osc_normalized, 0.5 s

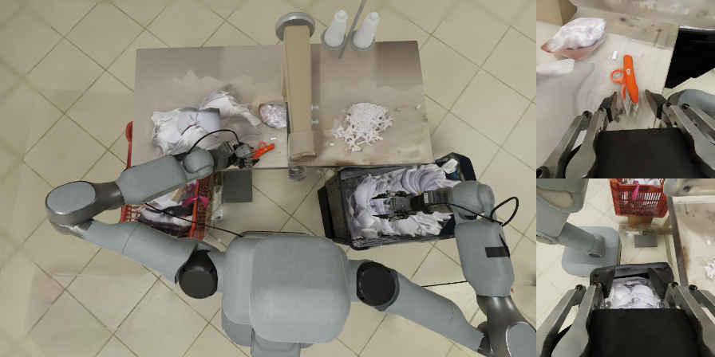R 212 -320 112, -4 57 -82, 100 8 0, 59. L 399 124 14, 31 -53 -79, -86 -51 0, 49. Camera 122 51 1138, 16 1 -99, 6 -100 0

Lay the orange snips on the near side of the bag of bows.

[0.000, 0.000, 0.000, 0.000, 0.000, 0.000, -0.20, -0.086, 0.113, 0.309, -0.001, -0.002, 0.002, 0.01]
